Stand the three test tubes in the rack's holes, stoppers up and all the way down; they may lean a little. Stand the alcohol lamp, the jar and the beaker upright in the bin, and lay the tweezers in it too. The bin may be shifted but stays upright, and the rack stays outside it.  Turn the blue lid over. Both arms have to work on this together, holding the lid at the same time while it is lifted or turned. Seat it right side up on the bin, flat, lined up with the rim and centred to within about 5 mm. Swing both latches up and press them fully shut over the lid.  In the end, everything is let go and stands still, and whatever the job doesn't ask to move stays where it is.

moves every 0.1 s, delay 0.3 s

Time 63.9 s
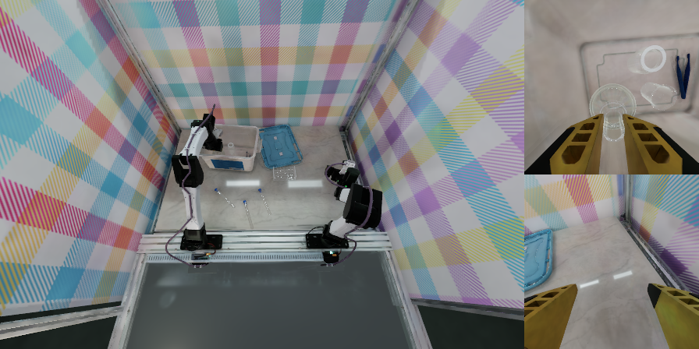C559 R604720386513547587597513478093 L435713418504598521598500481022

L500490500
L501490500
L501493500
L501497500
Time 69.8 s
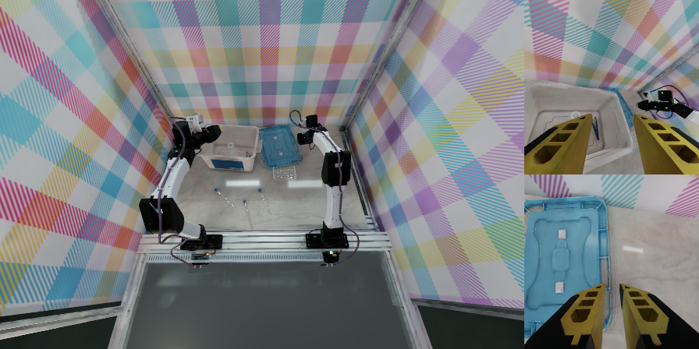C559 R559718437488584552598501520019 L447655405552521583577447465050

R497515493494498499500 L502476464519505493500
R497514495495498499500 L500482482513502496500
R497511496496499499500 L498491494508501497500
R498504498 L497495502505500498500
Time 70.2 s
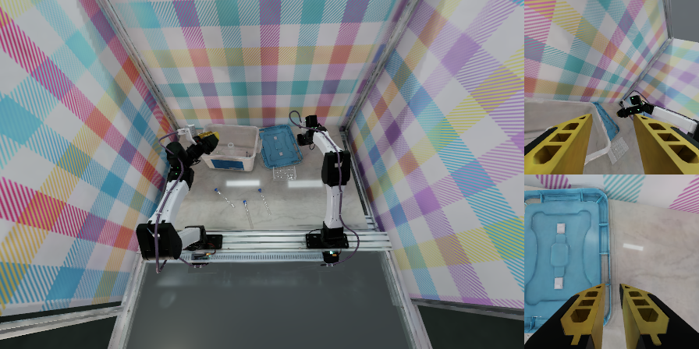C559 R559719435488586549598501522019 L450644387560491580566449445050

R498498500 L497498504503499499500
R500496502 L496500505
R501497501 L496501505
R501498501 L496502505
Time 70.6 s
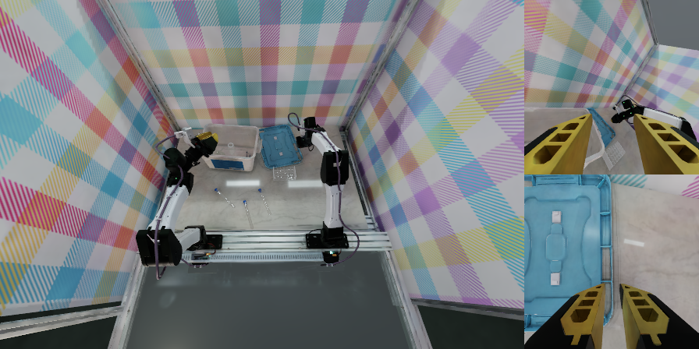C559 R558723433488589545597501523019 L450641383561484578564452440050

L497503505
L499504505
L500505504
L500504503
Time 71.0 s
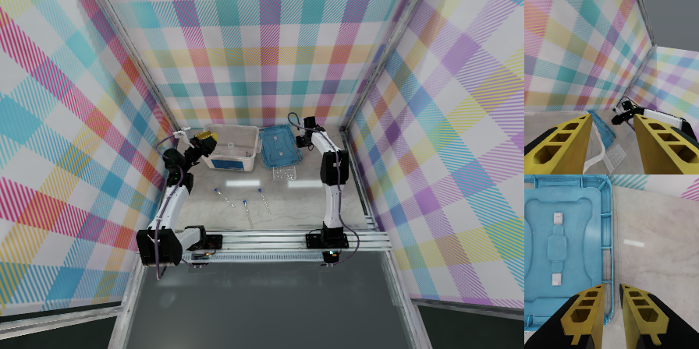C559 R558722434488588545597501523019 L449640383560481577564454439050

L500502501
hold
hold
hold
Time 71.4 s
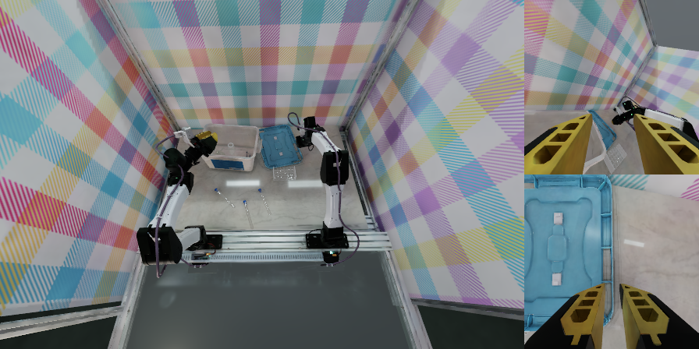C559 R558722434488588545597501523019 L449641384560482578564453439050

R501509507502500501500
R501518514503500501500
R500529518
R498540519
R497536517500500500500
R498526516
R499515515
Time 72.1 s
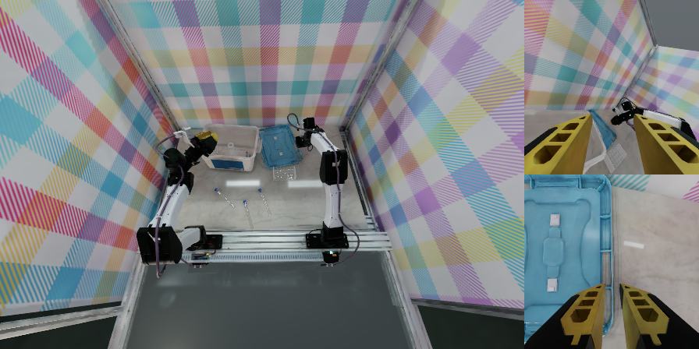C559 R558727436488588546597501523019 L449641384560482578564453439050

R499511513
R500509510
R500508507
R500506506
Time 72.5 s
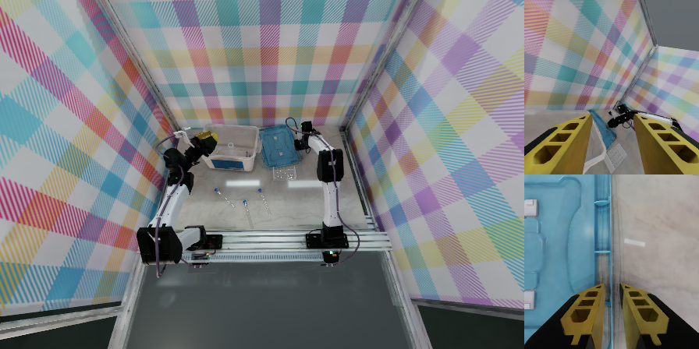C559 R558736439488588545597501523019 L449641384560482578564453439050

R500506505
R500507505
R500506504
R500506503
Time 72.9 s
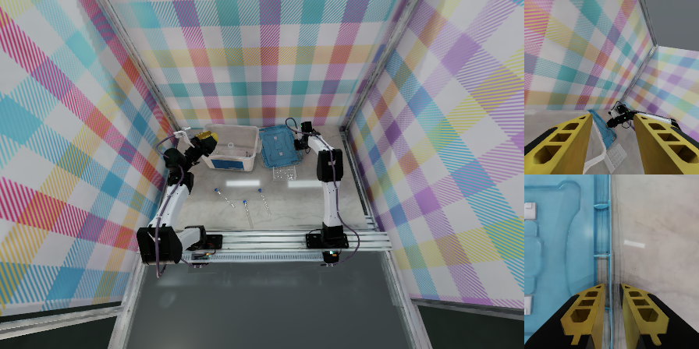C559 R557736440488588546597501523019 L449641384560482578564453439050

R501506500
R501506499
R501506498
R501506497
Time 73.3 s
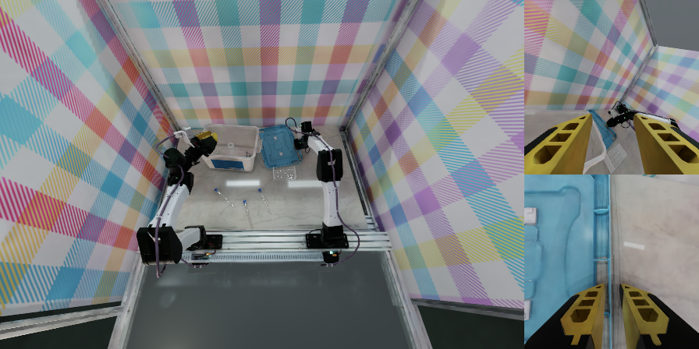C559 R557736442488587548597501523019 L449641384560482578564453439050

R501507497
R501506496
R500506496
R500506496
R500506496497500500482
R500506496497500500482
R501506496497500499494
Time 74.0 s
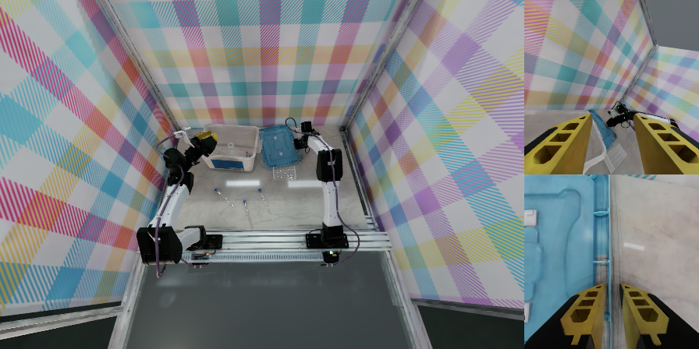C559 R557736442488587548597501523019 L449641384560482578564453439050

R502506496497500499500
R502506495497500499500
R502505495
R502508490495500499500
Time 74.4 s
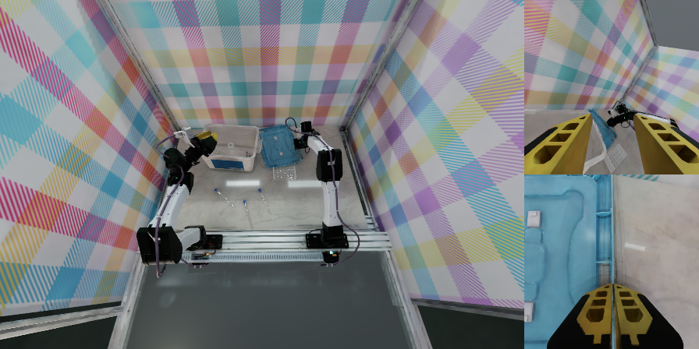C559 R557736442487587548597502524000 L449641384560483578564453440050

R502511486492500499500
R503502483491500498500
R503493480489500498500
R502475483491500499500
R501457489494500500500
R498447493498500502500
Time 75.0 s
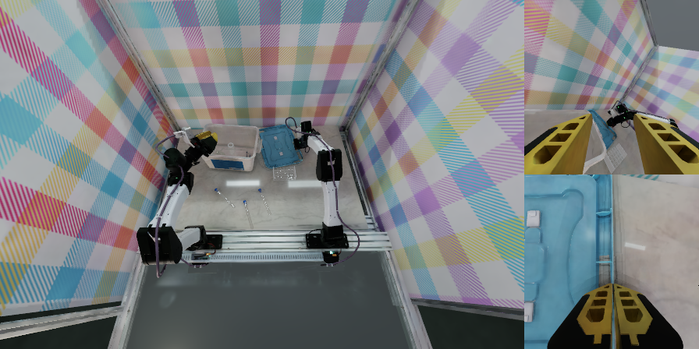C559 R557736442487588546597502524000 L449641384560483578564453440050

R496442496500500505500
R498441494501501511500
R499437495502502516500
R507436494502504520500
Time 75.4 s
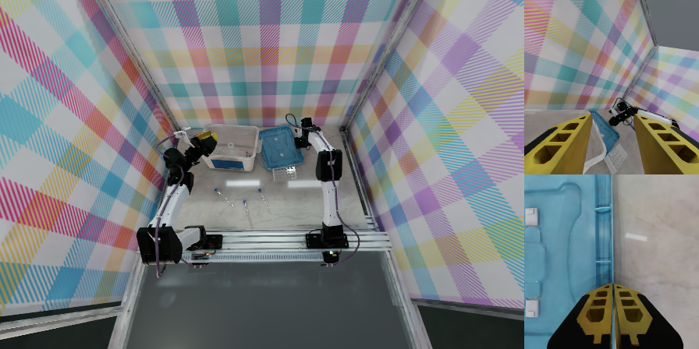C559 R557731437489593535597503523001 L449641384560483578564453440050

R516431494503507522500
R514428496506508523500
R508427495507507522500
R497421498511505521500
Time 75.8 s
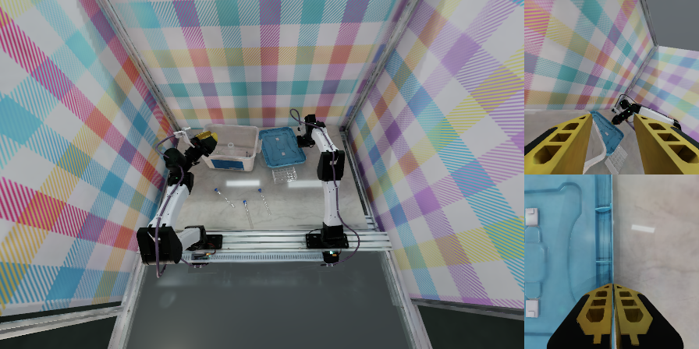C559 R561725432481594527597515519001 L449641384560483578564453440050

R489412501514503521500
R482401507520501520500
R476393511524499520500
R467380516531494518500
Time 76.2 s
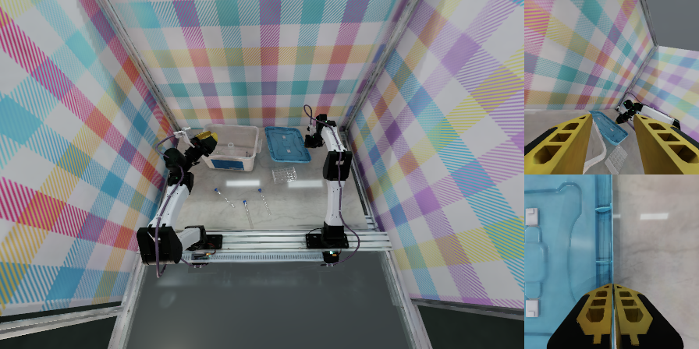C559 R567724429472593523596527508001 L449641384560483578564453440050

R460371520537490517500
R449363523544484514500
R439356524551480512500
R430350522556476509500
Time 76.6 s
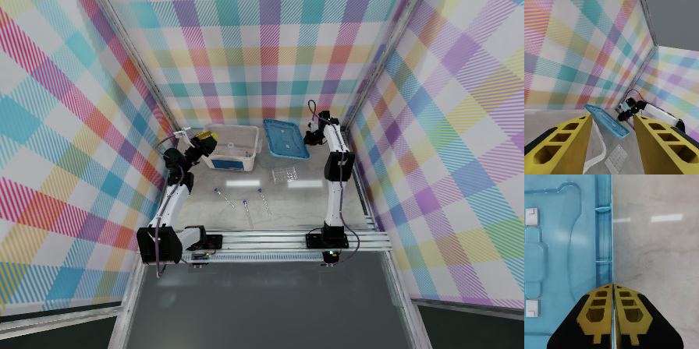C559 R562713430460587528591539510001 L449641384560483578564453440050

R428347518560475508500
R430347516562476507500
R433348515563478508500
R434351510564479509500
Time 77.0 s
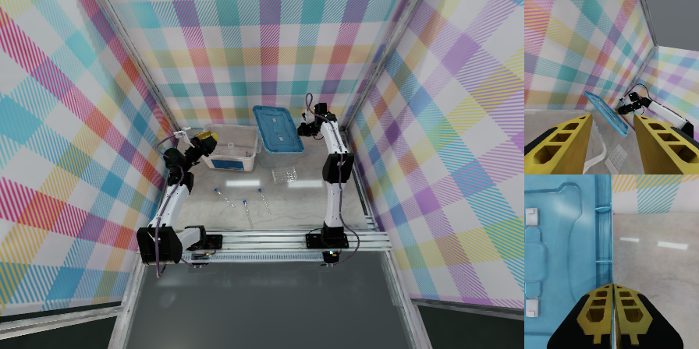C559 R549697435451576542587538532001 L449641384560483578564453440050

R433351505564481510500
R434350496564482512500
R435350488564483513500
R439361479558484514500
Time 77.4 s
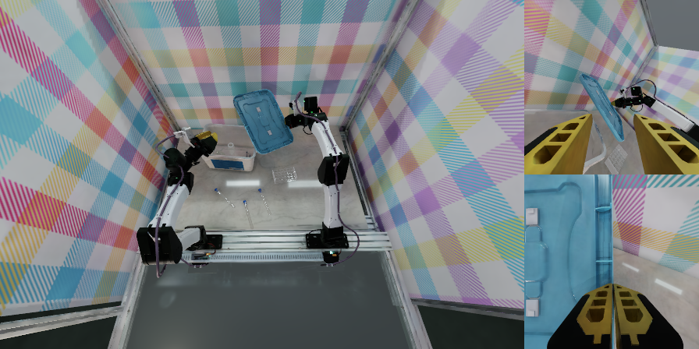C559 R527678443438553559576520562001 L449641384560483578564453440050

R443371472553485514500
R456391470543487513500
R468408471535490511500
R484422476527493510500
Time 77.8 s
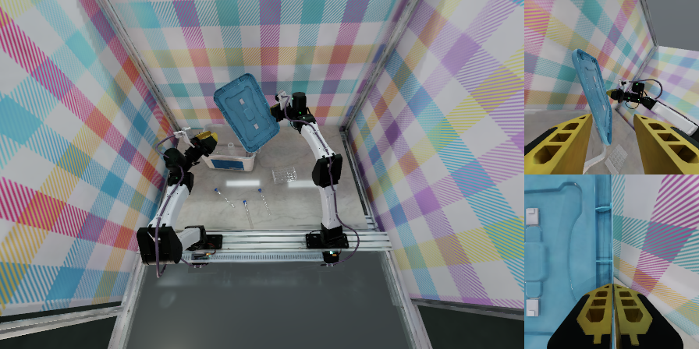C559 R509662445428528564567500575000 L449641384560483578564453440050

R495432480522495509500
R500437482520496508500
R501440483518497507500
R501441483518497507500
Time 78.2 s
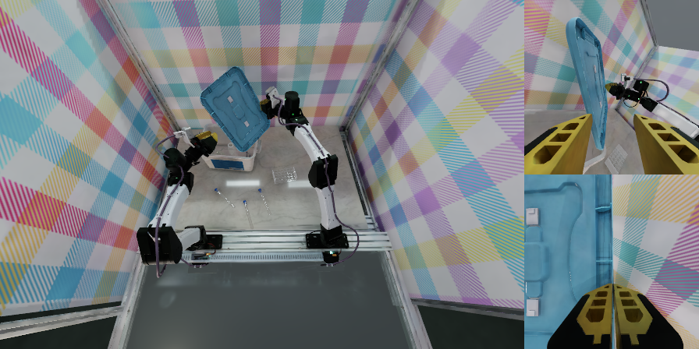C559 R498653442422513562561489579000 L449641384560483578564453440050

R501441482517497507500
R502443483517497507500
R502447484515498506500
R503450485513499506500
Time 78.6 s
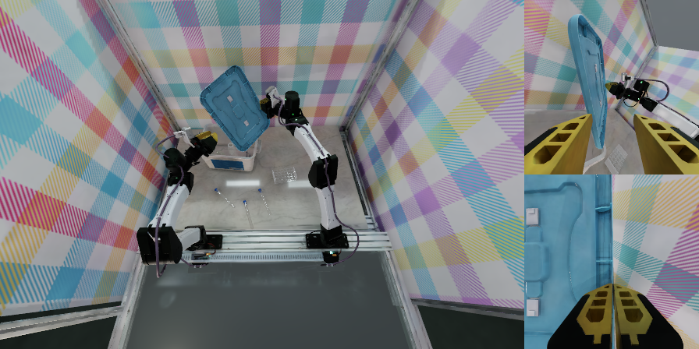C559 R497651442422511561560488579000 L449641384560483578564453440050

R504454486511499505500
R503464489509500504500
R502481495505500502500
hold
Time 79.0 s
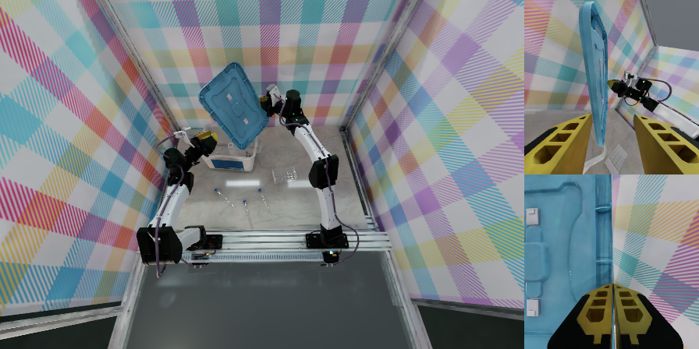C559 R498643440420503560559483579000 L449641384560483578564453440050

R498512506497501500500
R498514506496501499500
R499514506496501499500
R499514506496501499500
